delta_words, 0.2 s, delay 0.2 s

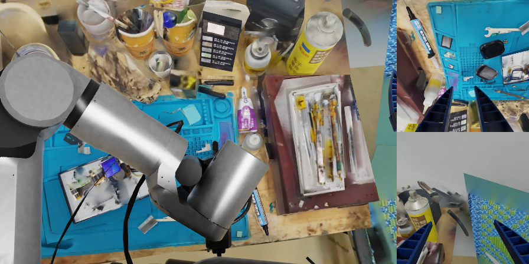R 377 779 246, -16 24 96, 99 -3 17, 102. L 29 912 93, -1 98 18, -100 0 -8, 35. Camera 1027, 0 98 19, 100 0 0

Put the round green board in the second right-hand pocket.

done
